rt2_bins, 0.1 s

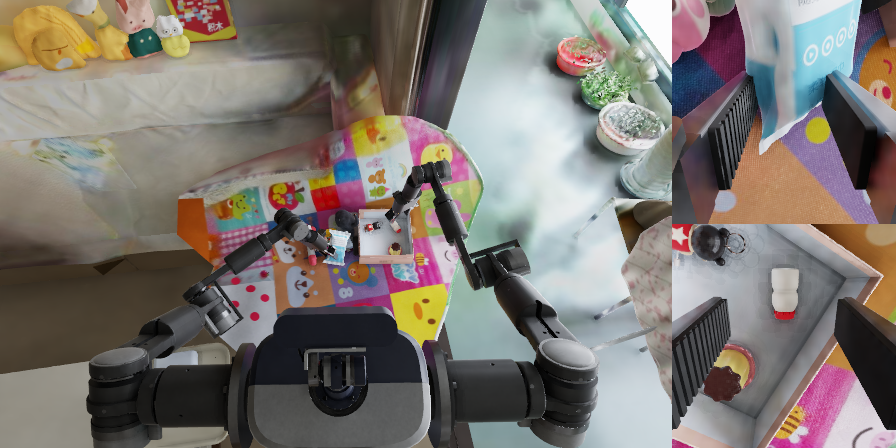R 659 -218 115, 17 4 -98, 49 -87 5, 56. L 545 34 44, 5 -39 -92, -45 -83 33, 35. Camera -98 -9 1417, 49 1 -87, -1 -100 -2

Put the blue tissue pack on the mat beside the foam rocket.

0 128 128 128 128 128 128 59 126 129 130 128 129 129 255
